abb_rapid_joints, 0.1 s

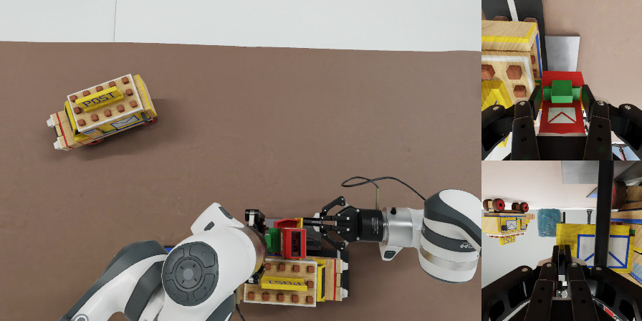R joints -29 5 28 -147 84 105 30, 420 -172 115, 5 97 -25, -100 5 -1, 9. L joints -10 -1 -40 -124 -20 136 -123, 380 -55 181, 1 -34 -94, 100 -2 1, 52. Camera 450 10 878, 15 -2 -99, 0 -100 2
T_ROB_R: MoveAbsJ [-29.2,4.7,27.9,-146.7,84.0,105.1,29.9], vmax, fine, tool0;
T_ROB_R: g_MoveTo 8.7;
T_ROB_L: MoveAbsJ [-10.1,-1.5,-40.4,-123.6,-19.7,136.3,-123.4], vmax, fine, tool0;
T_ROB_L: g_MoveTo 52.0;

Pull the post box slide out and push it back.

T_ROB_R: g_MoveTo 0.1;
T_ROB_L: MoveAbsJ [-10.3,0.3,-40.6,-123.0,-19.3,137.1,-123.7], vmax, fine, tool0;
T_ROB_L: g_MoveTo 51.9;
